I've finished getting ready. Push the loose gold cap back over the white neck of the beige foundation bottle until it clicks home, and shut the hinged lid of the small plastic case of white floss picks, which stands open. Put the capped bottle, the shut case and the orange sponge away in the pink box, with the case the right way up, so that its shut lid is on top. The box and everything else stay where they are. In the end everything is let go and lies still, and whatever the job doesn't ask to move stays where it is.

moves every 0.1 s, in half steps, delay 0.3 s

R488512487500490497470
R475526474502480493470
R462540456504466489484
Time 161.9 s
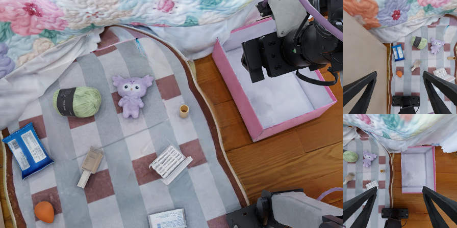C570 R546622323484589542594501534090 L417621277484588544594500534090

R455540449509454486500
R456536451512446483500
R455538456513442480500
R459538461514440479500
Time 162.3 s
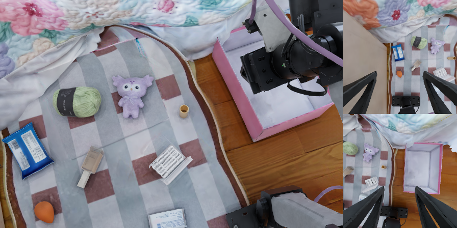C570 R541629316481591538588499547060 L417621277484588544594500534090

R461538464514438479500
R465534466514438479500
R465532466514436479500
R463534467514436479500
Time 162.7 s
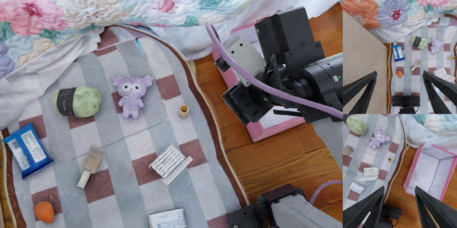C570 R534637308478591534569490572060 L417621277484588544594500534090

R465536466514436479500
R466534468513436480500
R468534467513436480500
R468534467513436480500
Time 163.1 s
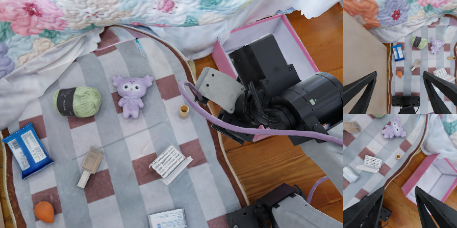C570 R527645300476593530536480591060 L417621277484588544594500534090

R468536467512436479500
R468538467512436479500
R468540467512438479500
R467546465510438480500
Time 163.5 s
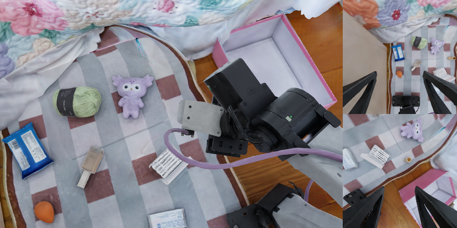C570 R522650294476594526506475597060 L417621277484588544594500534090

R464550465509438478500
R462552466510438480500
R461556464510440480500
R466554468510448483500
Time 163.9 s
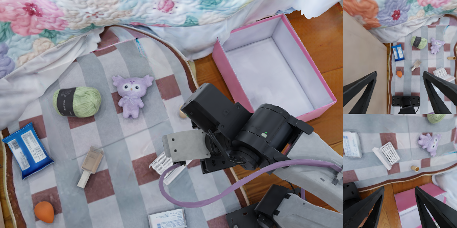C570 R516658288478595521471473592060 L417621277484588544594500534090

R467550472509454486500
R473544480507464490500
R478538487506470491500
R487532492505478494500
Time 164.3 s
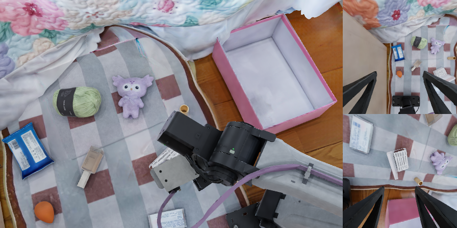C570 R510667281481597518443474578060 L417621277484588544594500534090

R491528494505482494500
R496520495504488495500
R499512498502492496500
R502506499
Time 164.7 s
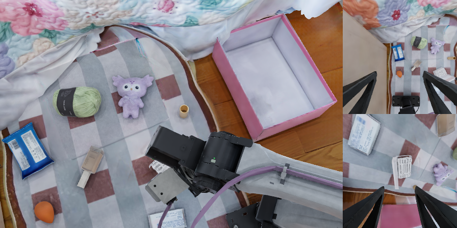C570 R507672279482597518433474570060 L417621277484588544594500534090

R504506499
R508506497
R508506497
R509506496500498493500
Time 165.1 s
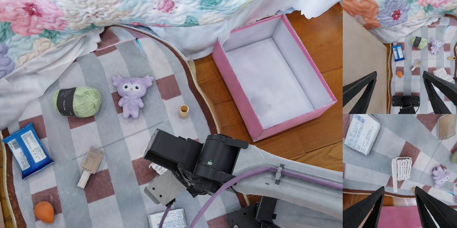C570 R506673279481596518431473568060 L417621277484588544594500534090

R509506496498498494500
R509506496
R509506496
R509506496
R508506497
R508506497
R508504497
R508504497
R508502497
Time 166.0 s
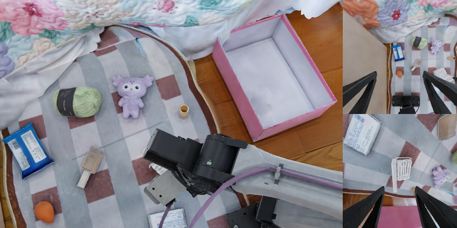C570 R506673279481597518431474567060 L417621277484588544594500534090

R506512498497502492500
R504524499492506489500
R504542499493506490500
R503550500496504495500
R500548500
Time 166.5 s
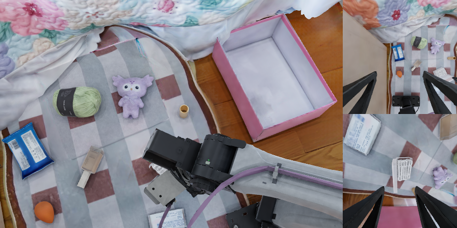C570 R507676279485597517430478568060 L417621277484588544594500534090

R496542501
R484522512497504502500
R476510518494504499500
R472498523487504492500
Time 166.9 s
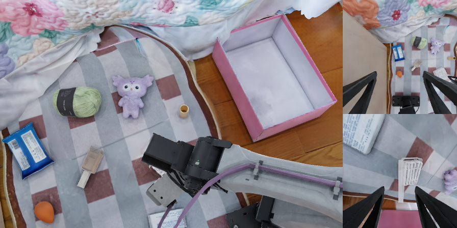C570 R508683279488598515429481568060 L417621277484588544594500534090

R466486521480500487500
R466480521474500482500
R480486513469498475500
R490494507466498471500
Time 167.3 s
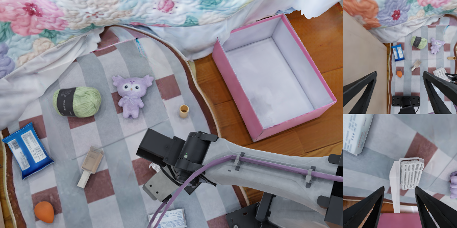C570 R504685283492599512431486571060 L417621277484588544594500534090

R495498504465498469500
R496500501465498469500
R497500500465498469500
R500498500472498479500
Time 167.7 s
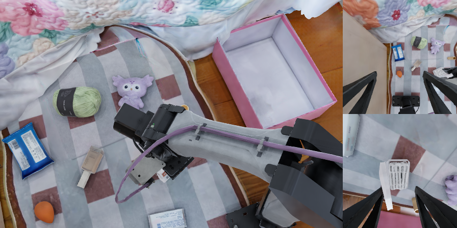C570 R498684288503600501430502572060 L417621277484588544594500534090

R500494500479498486500
R500494503491498494500
R492498506500498503500
R490510507507500510500
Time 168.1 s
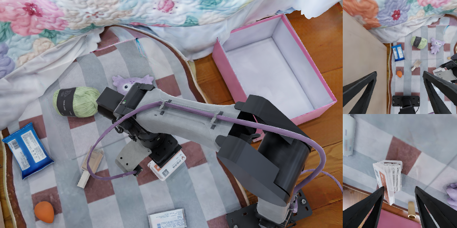C570 R494686292513599491431515571060 L417621277484588544594500534090

R487518512512500516500
R491524512515500516500
R488518514517500520500
R485512514515500516500
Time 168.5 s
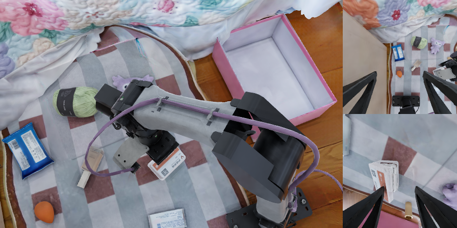C570 R493689293509599493430512570060 L417621277484588544594500534090

R485516514511500512500
R487496510506502505500
R490476507508502504500
R498466491518502494500
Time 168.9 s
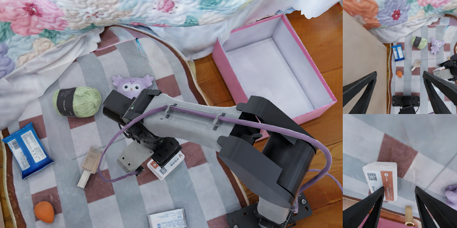C570 R493690293504600496429505571060 L417621277484588544594500534090

R506454475526500485500
R513452460529500479500
R526454458528504474500
R532468473525508476500
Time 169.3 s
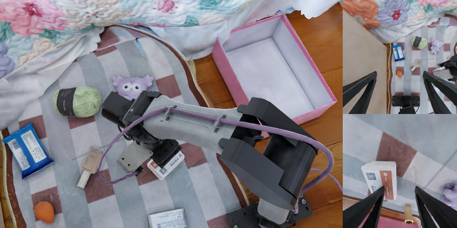C570 R492689292506600503428502570060 L417621277484588544594500534090

R532478486520510480500
R529492499515510486500
R525502504508508491500
R522504503505506494500
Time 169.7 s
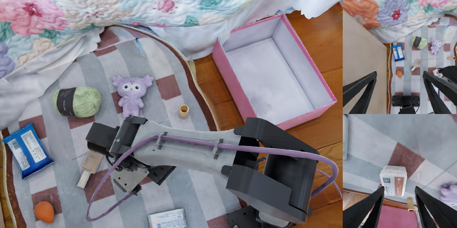C570 R494686286516598515428501569060 L417621277484588544594500534090

R518502501504504495500
R511496502
R508496501
R510494500
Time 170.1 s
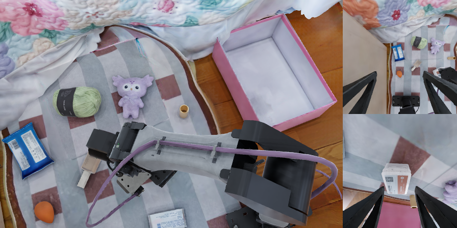C570 R496687286519597517429501570060 L417621277484588544594500534090

R510494500
R510494500
R510494500
R510494500
R510494500
R510494500
R510496500
R509496498
R509496498
